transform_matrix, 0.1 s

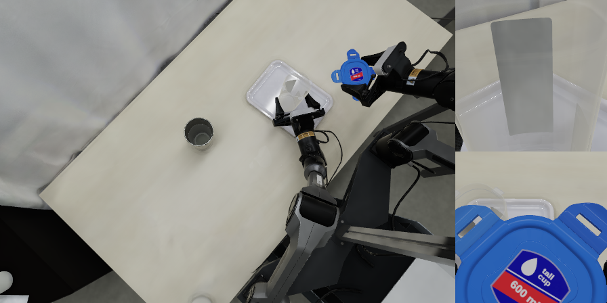R 227 -291 259, 74 9 -67, 11 -99 -2, 87. L 321 -208 69, 81 -54 -22, -56 -83 -2, 91. Camera 240 174 965, 13 -13 -98, -73 -69 -1
right matrix: 0.664 0.105 0.741 0.227 0.059 -0.994 0.088 -0.291 0.746 -0.015 -0.666 0.259; gripper: 0.087
left matrix: 0.169 -0.559 0.812 0.321 -0.142 -0.829 -0.541 -0.208 0.975 -0.024 -0.219 0.069; gripper: 0.091

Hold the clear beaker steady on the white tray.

right matrix: 0.663 0.131 0.737 0.230 0.077 -0.991 0.108 -0.267 0.745 -0.014 -0.667 0.237; gripper: 0.076
left matrix: 0.133 -0.558 0.819 0.322 -0.105 -0.830 -0.548 -0.209 0.986 -0.013 -0.169 0.064; gripper: 0.092
